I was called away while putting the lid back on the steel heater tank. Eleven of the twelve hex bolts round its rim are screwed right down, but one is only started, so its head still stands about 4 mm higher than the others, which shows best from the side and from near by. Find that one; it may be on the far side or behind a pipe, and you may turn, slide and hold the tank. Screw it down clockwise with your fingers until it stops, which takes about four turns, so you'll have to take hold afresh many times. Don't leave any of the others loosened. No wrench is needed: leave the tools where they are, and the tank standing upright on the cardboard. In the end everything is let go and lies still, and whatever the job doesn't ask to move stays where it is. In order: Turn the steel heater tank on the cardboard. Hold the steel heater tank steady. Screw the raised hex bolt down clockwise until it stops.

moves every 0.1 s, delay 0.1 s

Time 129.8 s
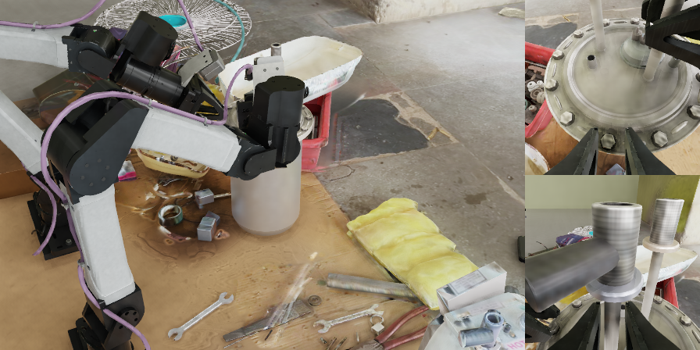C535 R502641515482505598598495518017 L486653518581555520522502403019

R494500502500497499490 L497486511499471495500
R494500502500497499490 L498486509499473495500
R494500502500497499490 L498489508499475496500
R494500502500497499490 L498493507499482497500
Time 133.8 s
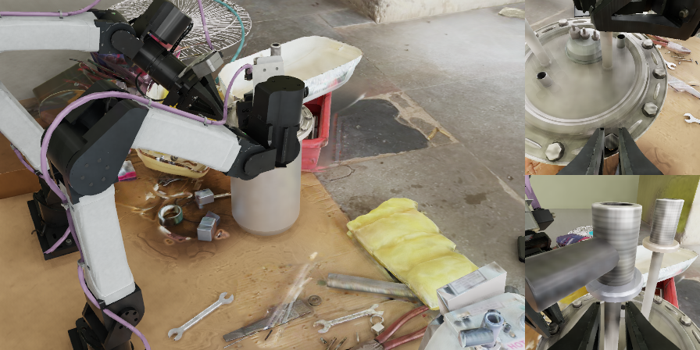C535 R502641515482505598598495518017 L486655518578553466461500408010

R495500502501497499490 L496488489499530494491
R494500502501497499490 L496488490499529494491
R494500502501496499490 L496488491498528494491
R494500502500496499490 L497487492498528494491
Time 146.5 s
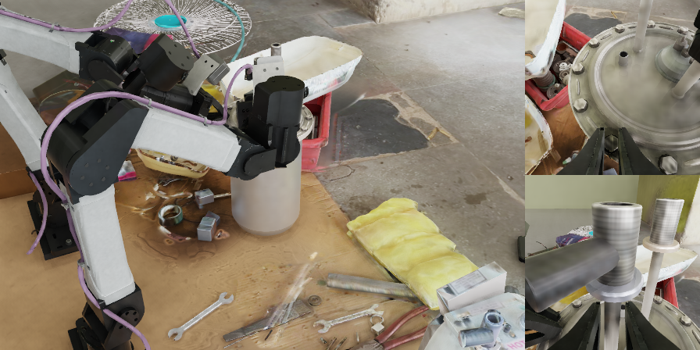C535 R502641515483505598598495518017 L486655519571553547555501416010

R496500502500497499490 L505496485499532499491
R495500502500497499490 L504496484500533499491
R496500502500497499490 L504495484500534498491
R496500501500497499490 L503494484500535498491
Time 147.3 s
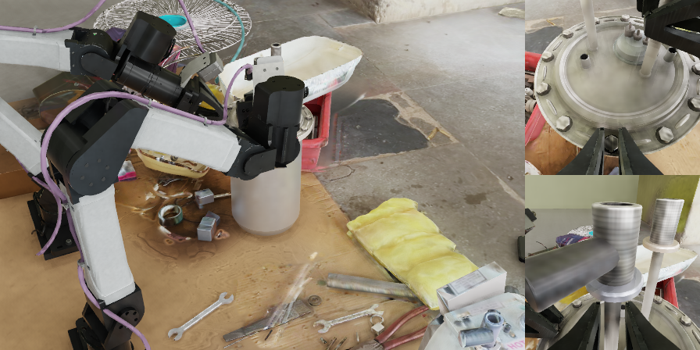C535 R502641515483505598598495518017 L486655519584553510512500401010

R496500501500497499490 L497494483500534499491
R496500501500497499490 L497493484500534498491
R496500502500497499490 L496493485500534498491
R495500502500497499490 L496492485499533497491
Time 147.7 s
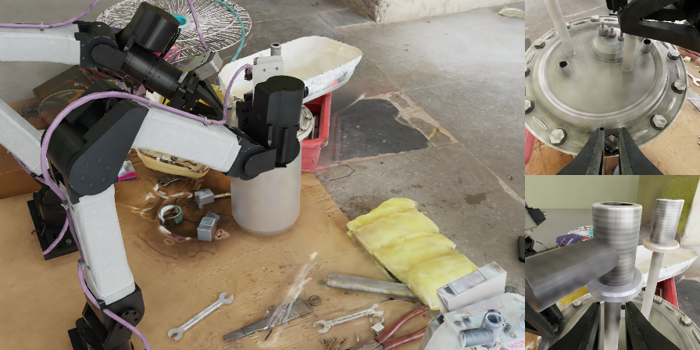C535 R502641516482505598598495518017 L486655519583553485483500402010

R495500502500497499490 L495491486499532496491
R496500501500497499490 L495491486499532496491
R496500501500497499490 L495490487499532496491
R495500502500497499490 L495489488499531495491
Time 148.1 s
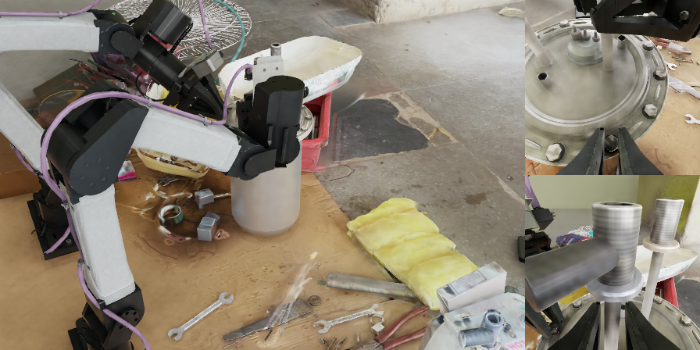C535 R502641515483505598598495518017 L486655518577553464458500409010

R495500502500497499490 L494489489499530495491
R495500502500497499490 L494489490499529494491
R496500501501497499490 L495488491498529494491
R495500501501497499490 L496488492498527494491
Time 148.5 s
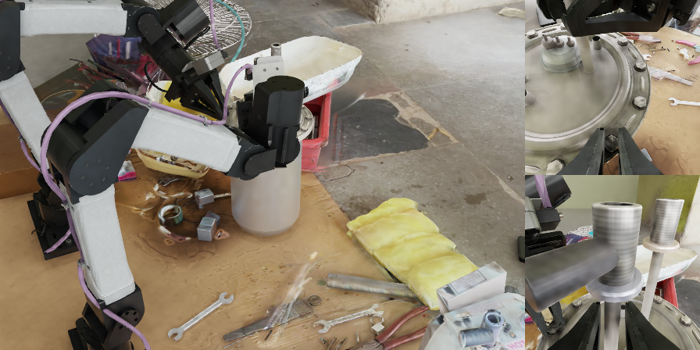C535 R502641515483505598598495518017 L486655518566553448438500421010

R495500501500497499490 L497489493497523495491
R495500502500497499490 L500500500500500500491
R496500501500497499490 L500500500500500500491
R496500501500497499490
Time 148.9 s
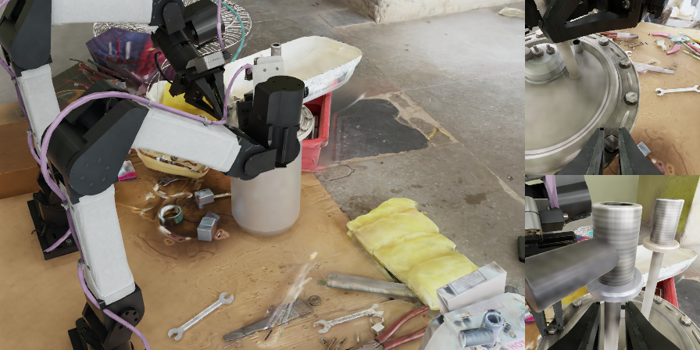C535 R502641515482505598598495518017 L486655518556553436424500434010

R498500501 L502499503
R498500501 L502499502
R498500501 L501499502
R498500501 L501499502500500501514
R498500501 L501499502500500501508
R497500501 L501499501500501500506
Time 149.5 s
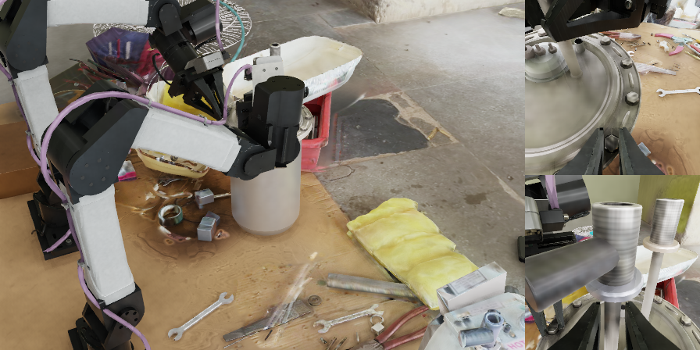C535 R502641515482505598598495518017 L486655518556554437425500434015

R498500501
R498500501 L500498499
R498500501 L500498498
R498500501 L500498499
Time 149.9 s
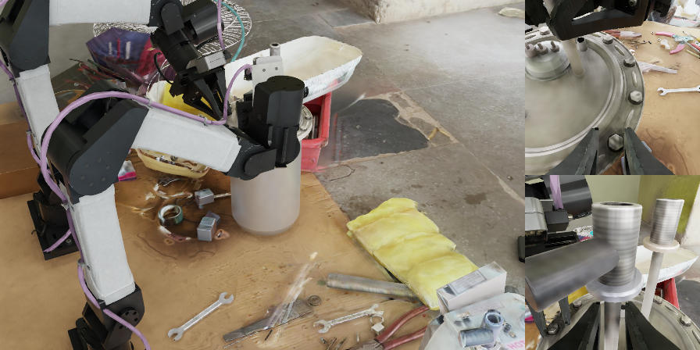C535 R502641515482505598598495518017 L486655519556554437425500434018

R498500501 L500495499
R498500501 L500491499
R498500501 L500488499
R498500501 L500485499
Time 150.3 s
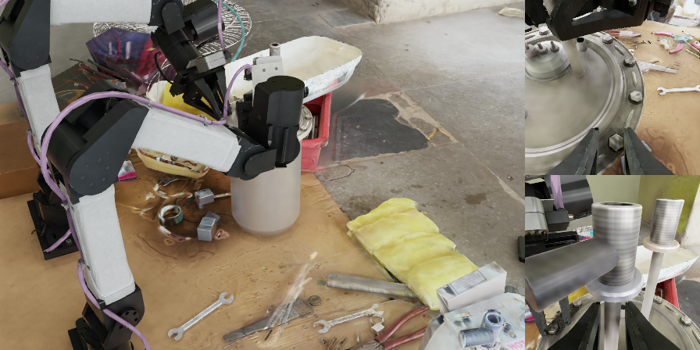C535 R502641515482505598598495519017 L486655519555554437425499434018

R498500501 L500486498
R498500501 L500489498
R498500501 L499493497
L498495497
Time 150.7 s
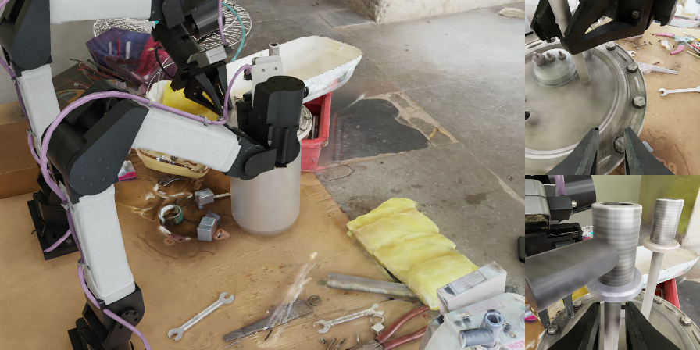C535 R501641515481505598598494519017 L487653519556555437425501434018

L498495497
L498495497
L498495497
L499495497
L499495498
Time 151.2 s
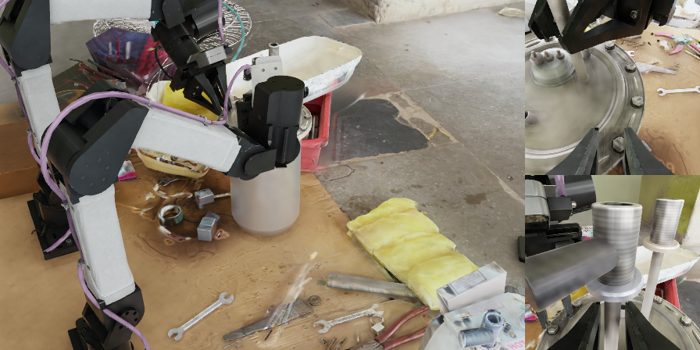C535 R501641515481505598598494519017 L487653519555555437425500434018

L500495498
L500495498
L500496498
L500497499
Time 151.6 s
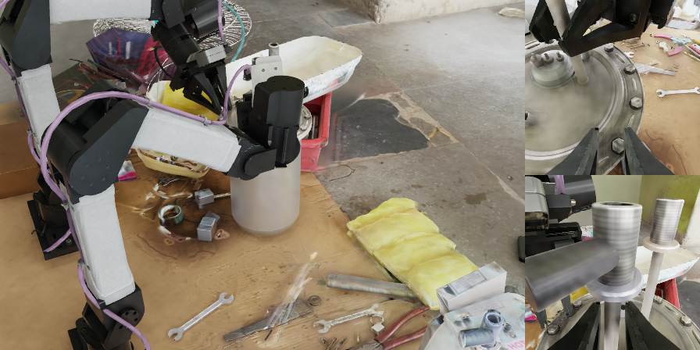C535 R501641515481505598598494519017 L487652519555554437425500434018

L500497499
L499498499
hold
hold
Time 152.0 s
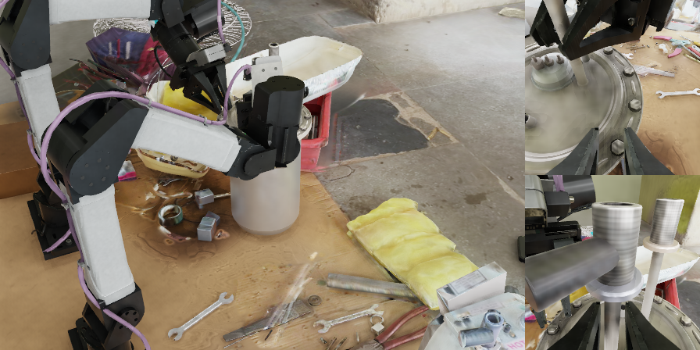C535 R501641515481505598598494519017 L487652518555553436425500434018

hold
hold
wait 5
L502503502499496502500
L503505503498492503500
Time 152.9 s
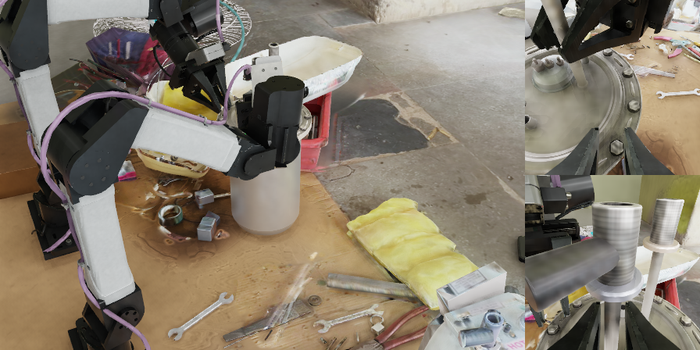C535 R501641515481505598598494519017 L486651518556553436425501434018

L503506504498485504500
L502506505499480504500
L503504507500475503500
L506503509502473502500
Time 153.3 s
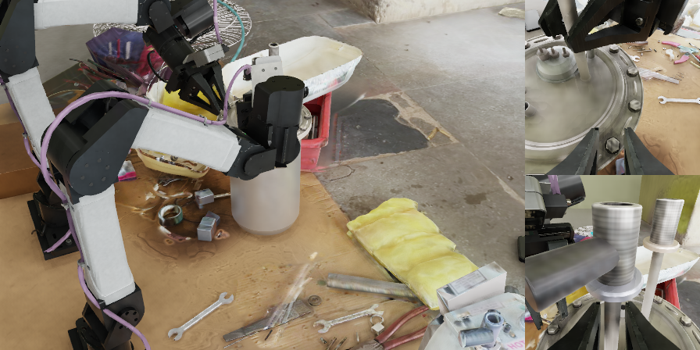C535 R501641515481505598598494519017 L485652518562553442434497425018

L508503511502471502500
L510503514502469501500
L510503516502468501500
L510502517502467500500
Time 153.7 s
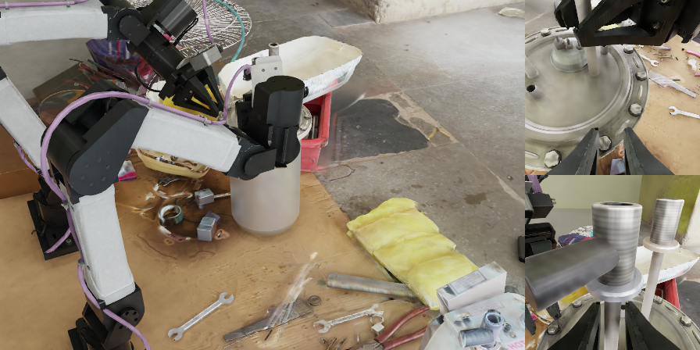C535 R501641515481505598598494519017 L485652517572554456450497413018

L510500519503467500500
L509500520503466499500
L508500521503465499500
L506500521503465498500
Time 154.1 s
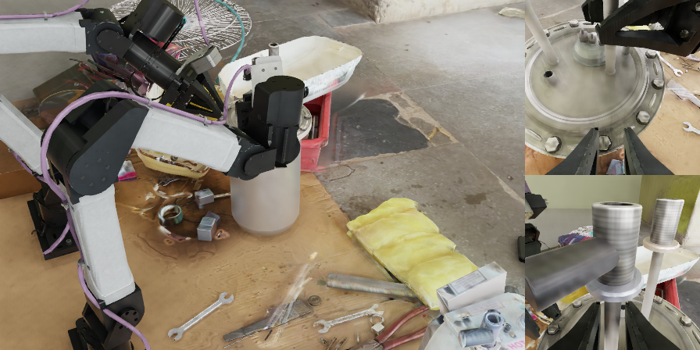C535 R501641515481505598598494519017 L485653517580556479476497403018

L505499522502464498500
L505497523502464497500
L504496523503464497500
L503496522503464497500
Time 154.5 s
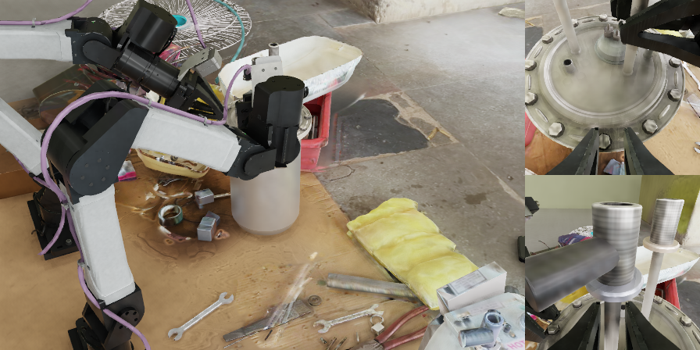C535 R501641515481505598598494519017 L485653517582557500501498400018

L501496522503464496500
L501496522503463496500
L501496521503463496500
L501495520503464497500
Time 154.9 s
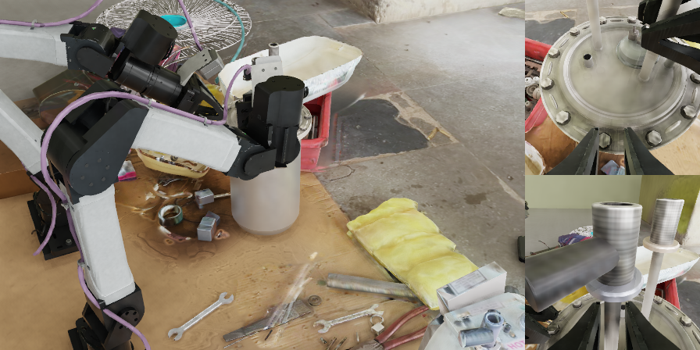C535 R501641515481505598598494519017 L486654517580556521526499404017

L500491519503467496500
L499491517503469496500
L499492514504476496500
L500493511504482497500
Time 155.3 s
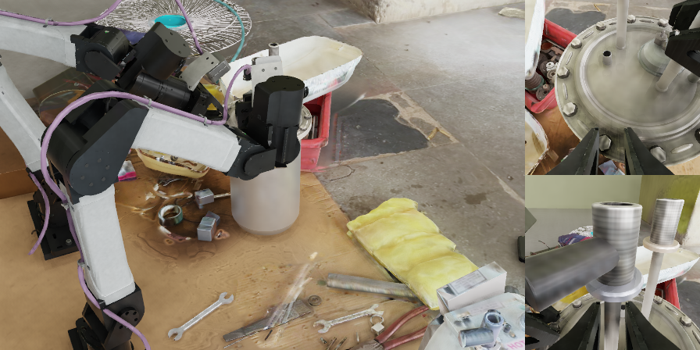C535 R501641515481505598598494519017 L486654517573557538546500411017

L499493512504487497500
L500492511504490497500
L501492509504492497500
L502492508504494497500
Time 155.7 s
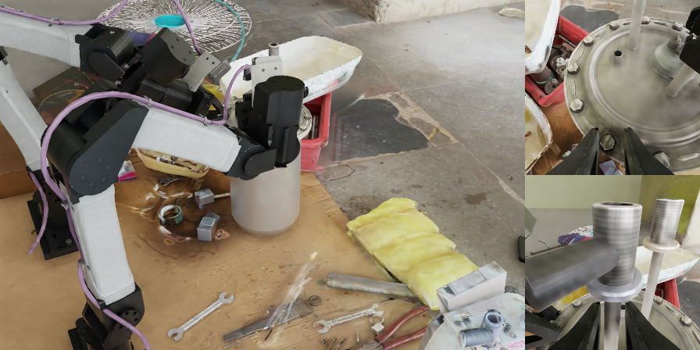C535 R501641515481505598598494519017 L486654518569557545555500416017

L502492507504494498500
L502492507504495498500
L502493506504495498500
L500496505503497498500
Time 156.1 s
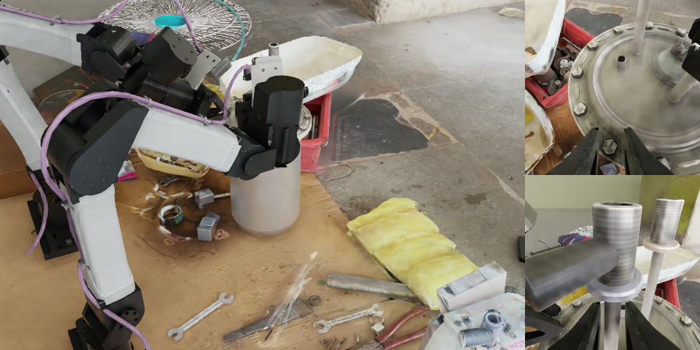C535 R501641515481505598598494519017 L486653519568556548557500418017

L500497504502498499500
L501498502
hold
hold
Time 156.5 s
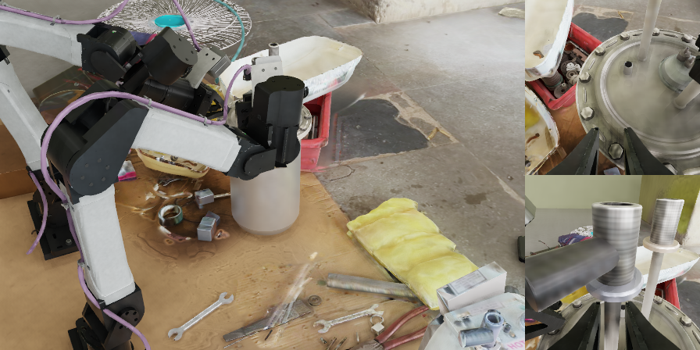C535 R501641515481505598598494519017 L486652520567554551560502420017

hold
hold
hold
hold
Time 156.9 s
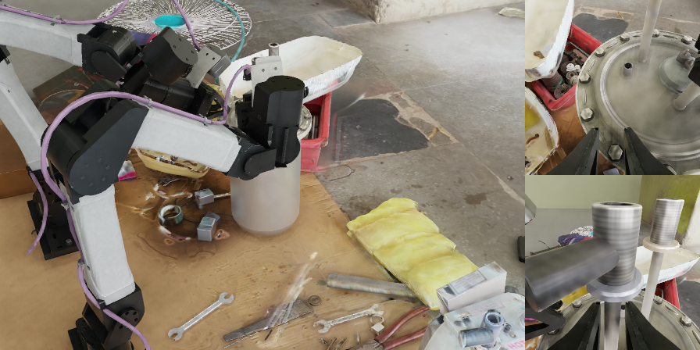C535 R501641515481505598598494519017 L486652520567554551560502420017

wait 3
L499502498
L498504497
L498506497
L498509497
L497511498
L497514499
L496513499
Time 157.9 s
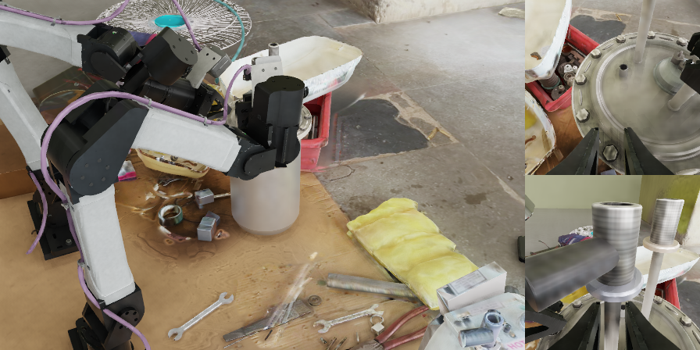C535 R501641515481505598598494519017 L487652519568553551559501419017

L496511499
L496509500
L496509500
L495509501
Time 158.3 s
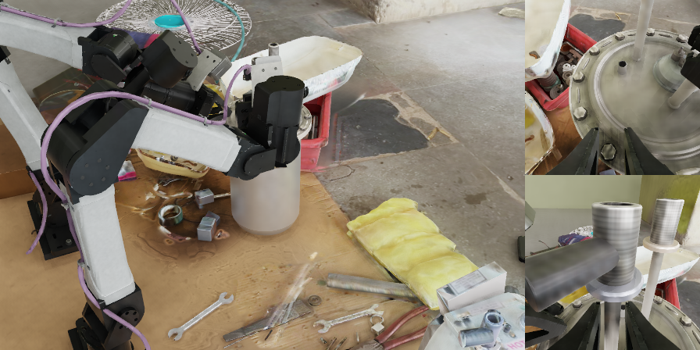C535 R501641515481505598598494519017 L487653519568553550559501419017

L495509501
L496507501
L497502500
hold
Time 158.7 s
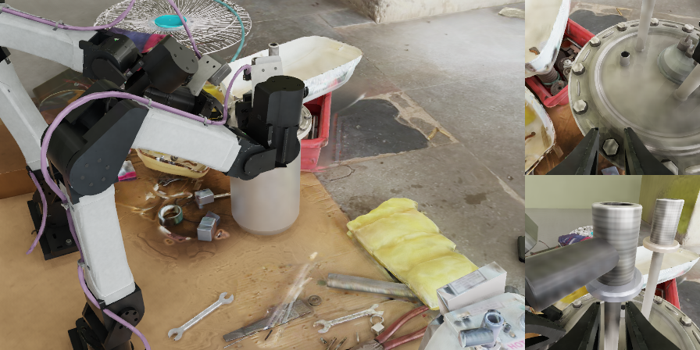C535 R501641515481505598598494519017 L486655519567554551559502419017

hold
hold
hold
hold
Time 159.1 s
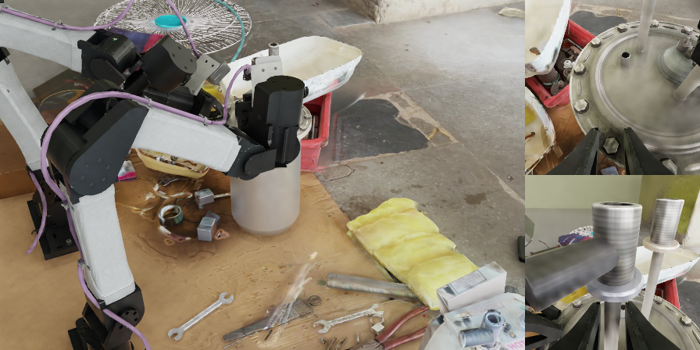C535 R501641515481505598598494519017 L486655519567554551559501420017

hold
L502500498498502500483
L505499496497504499483
L506499494497510499490
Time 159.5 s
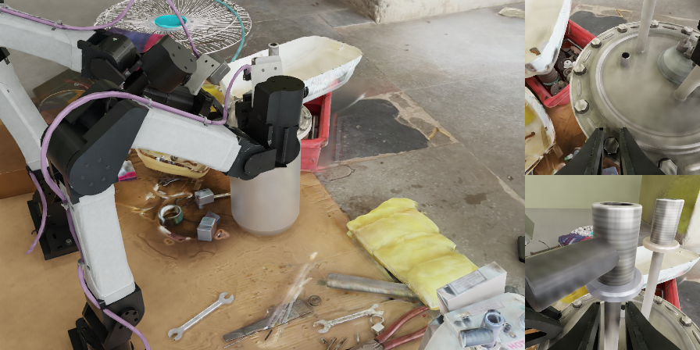C535 R501641515481505598598494519017 L486655519567553551559501420011

L507499491497515499490
L507498489498523499490
L507498487498528499490
L507496487499531498490
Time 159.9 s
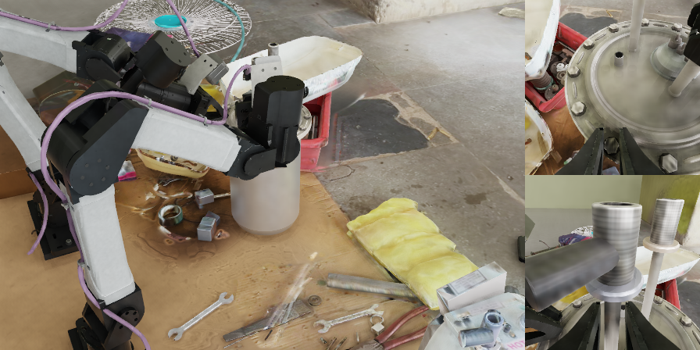C535 R501641515481505598598494520017 L486655519573553543551501414011

L507496485499533498490
L506495484500534498490
L506494484500534497490
L504495484499534498490
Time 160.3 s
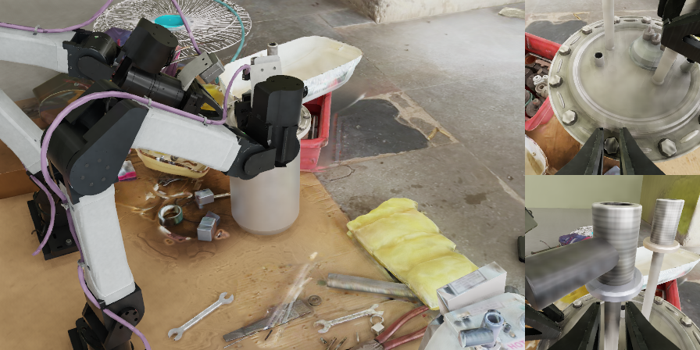C535 R501641516480505598598494520017 L486655519581553523527500404011

L503495484499534499490
L502495484499534499490
L500495484499533499490
L500494485499533498490
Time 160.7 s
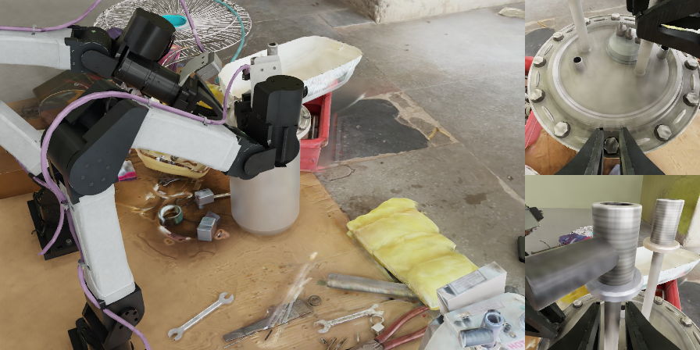C535 R501641516480505598598494520017 L486655519584554502502500400011

L499493486499533498490
L499492486499533498490
L498492487498533497490
L498491488498532497490
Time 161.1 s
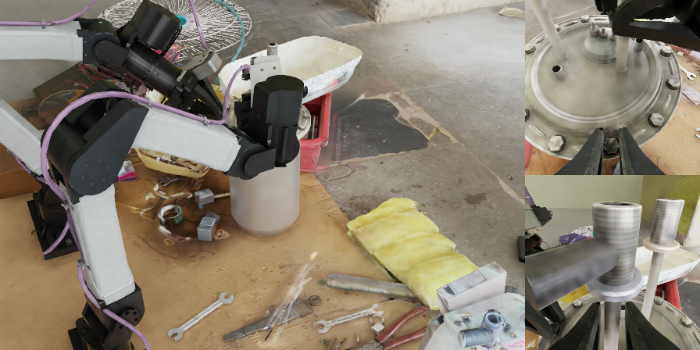C535 R501641516480505598598494520017 L486655518582554480476500403011

L498490488498532496490
L498490489498531495490
L497489490498530495490
L497489491498530494490
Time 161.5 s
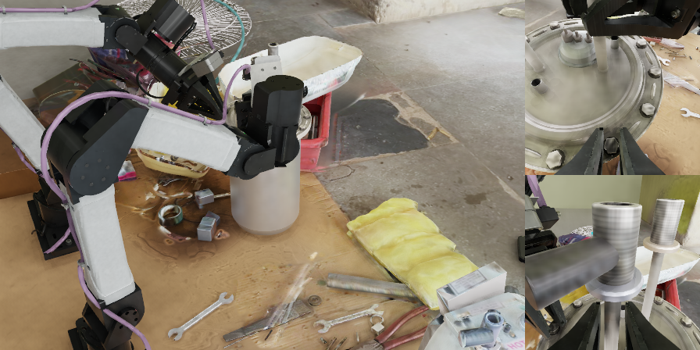C535 R501641516481505598598494519017 L486655518574554460452500412011

L497489492497530494490
L497489492497529494490
L498488494496527494490
L499489495495522495490
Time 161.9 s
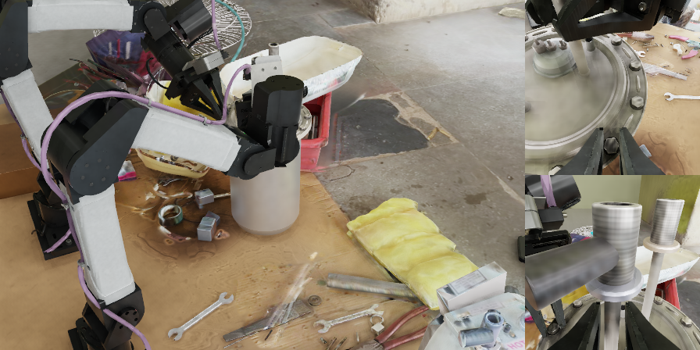C535 R501641516481505598598494519017 L486655518561555442431500428011

L500490496495517496490
R498500501 L502488498495510495514
R498500501 L504486500496504495507
L505488502497499496507
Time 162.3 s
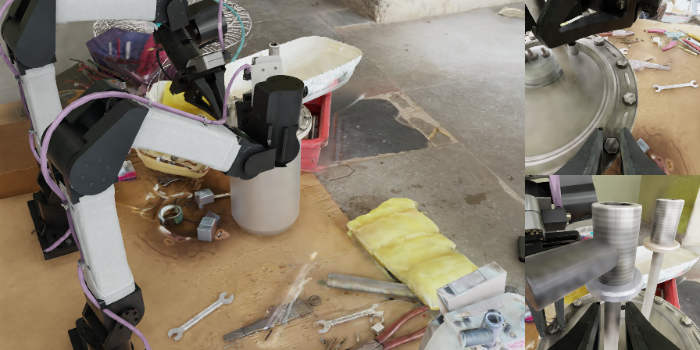C535 R501641516481505598598494519017 L486655518551555434421501439016

L504491504498495499500
L504490503497488500500
L505488503497483499500
L505488502497478498500
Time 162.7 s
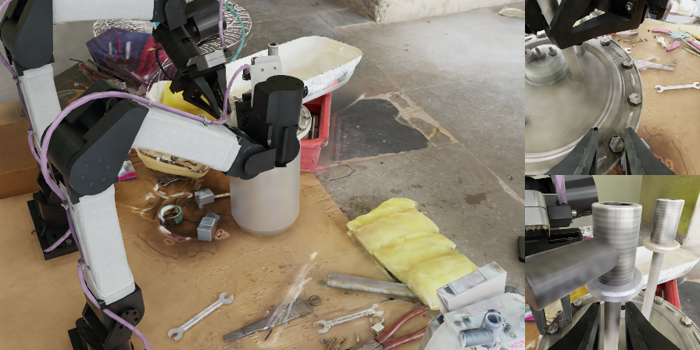C535 R501641516481505598598494520017 L486654519555556438425500434019

L506489504497476498500
L508490504496475498500
L509491506496474497500
L509491507496473497500
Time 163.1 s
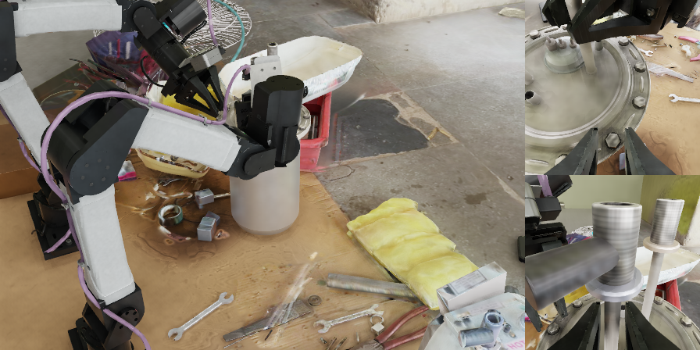C535 R501641516480505598598494520017 L485653519568556453442501418019

L509491507497473496500
L509490508498473496500
L509490509498472496500
L508490510498472496500
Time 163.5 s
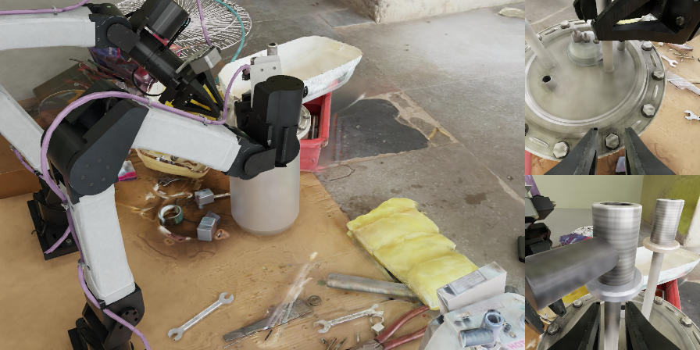C535 R501641516480505598598494520017 L485653519578556472465501406019

L507490511498472496500
L506491512498471495500
L506491512498471495500
L505492512498471495500
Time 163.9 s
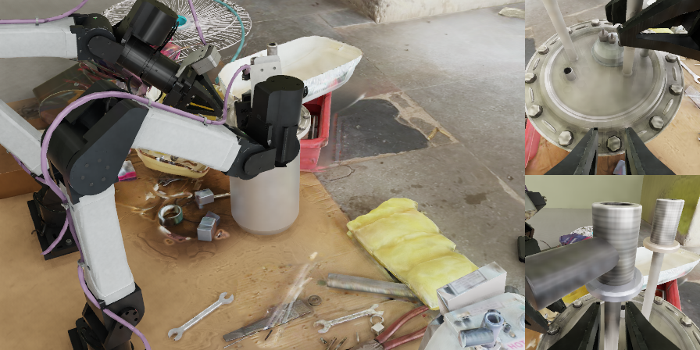C535 R501641516480505598598494520017 L485652519583555492490502401019

L505491512498471495500
L502493512498471497500
L500495512498470499500
L499494512499470499500
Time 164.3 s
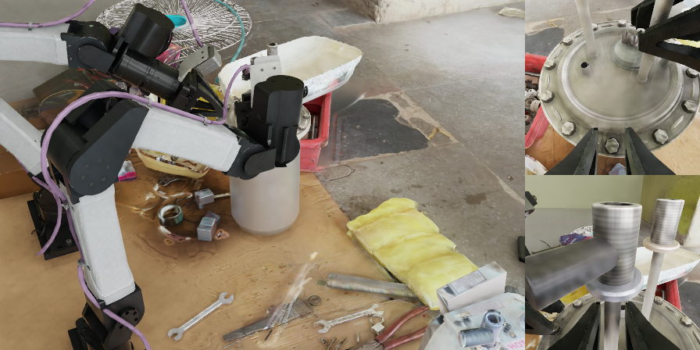C535 R501641516480505598598494520017 L485652519583554513514502401019

L500494512499470499500
L501490511499471497500
L501488511500471496500
L501490509500473496500
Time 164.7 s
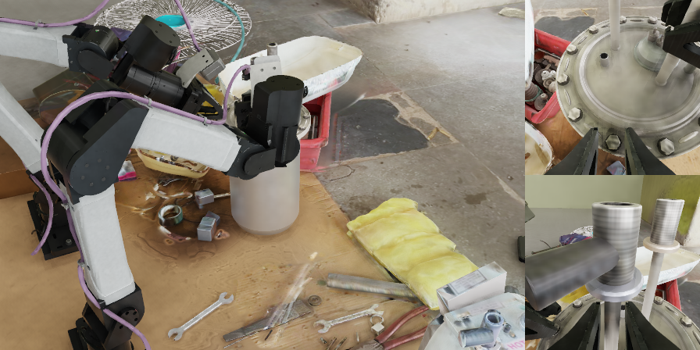C535 R501641516480505598598494520017 L485653519576556533538503408019

L502492507500476497500
L502497506499482497500
L502499505499487497500
L502501503499492498500
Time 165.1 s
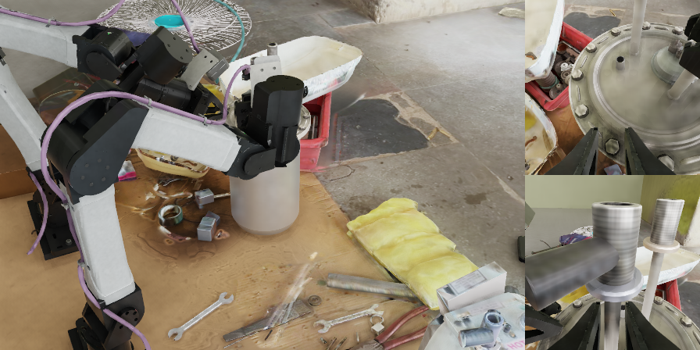C535 R501641516480505598598494520017 L485653519569554548556502417019

L503501501500495498500
L503504499
L503506499500499500500
L503507499
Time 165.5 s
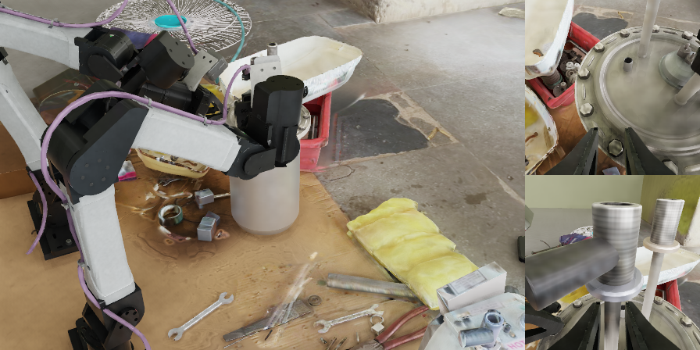C535 R501641516480505598598494520017 L485654520568553551560501420019

L504505500
L504503499
L504502499
L504503499
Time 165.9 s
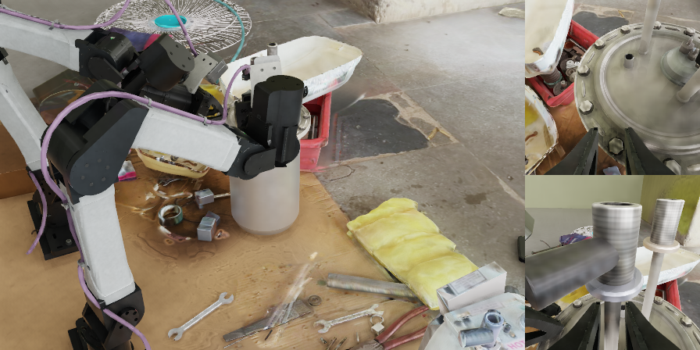C535 R501641516480505598598494520017 L485654520567553551560501420019

L504503499
L504502500
L502501500
hold
hold
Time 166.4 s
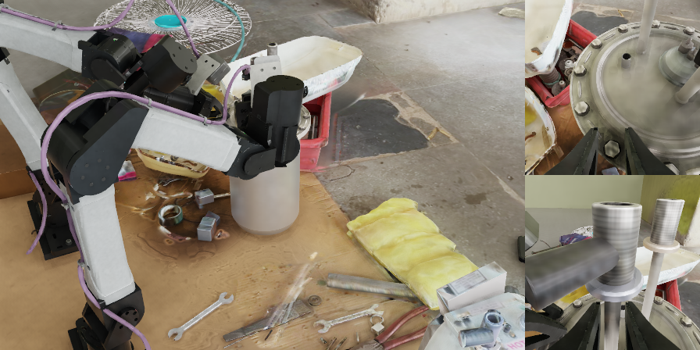C535 R501641516480505598598494520017 L486655520567553551560501420019

hold
L501500497498503500481
L502499493497505499481
L502499492497508499491
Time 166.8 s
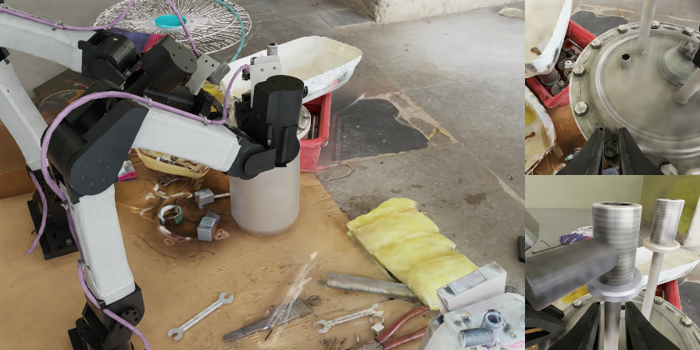C535 R501641516480505598598494520017 L486655519567553551560501420010

L502499492497511499491
L503498491498515499491
L503497490498519499491
L503497490498520499491
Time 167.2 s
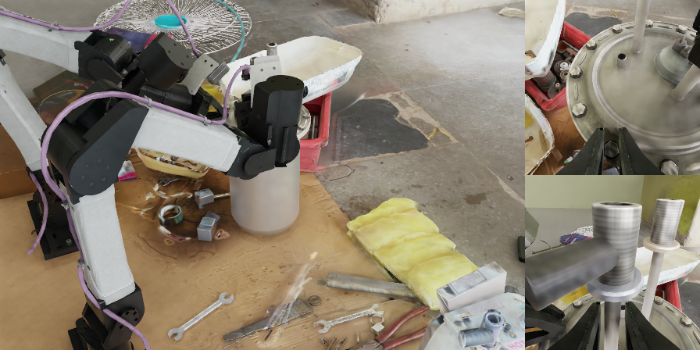C535 R501641516480505598598494520017 L486655519570553548556501417010

L503497490498521499491
L502496489498521499491
L502496489499521498491
L502496489499521498491
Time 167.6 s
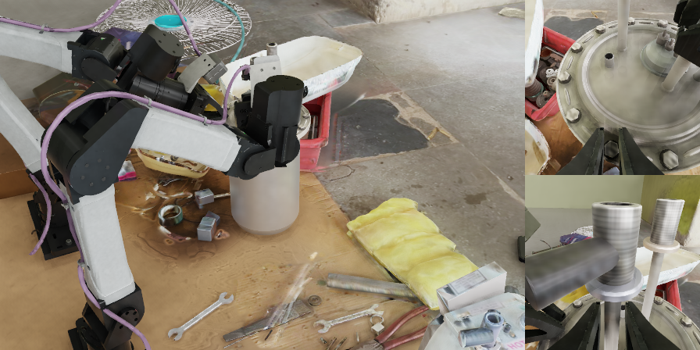C535 R501641516480505598598494520017 L486655519577553535541501409010

L501495489499522498491
L501494489499522498491
L501494489499522497491
L501494489499521497491
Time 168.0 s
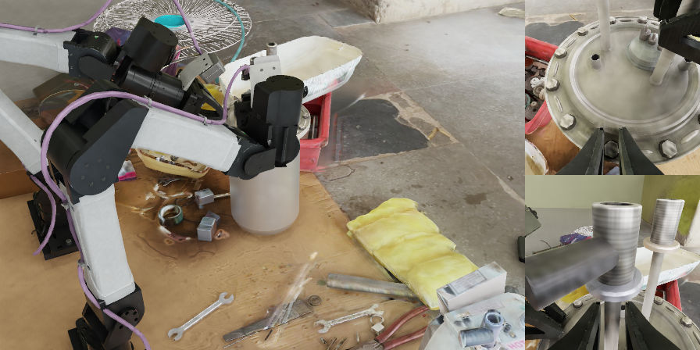C535 R500641516480505598598493521017 L486655519582553522526501403010

L500494489499521497491
L500494489499521497491
L499494489499521498491
L498495489498520499491
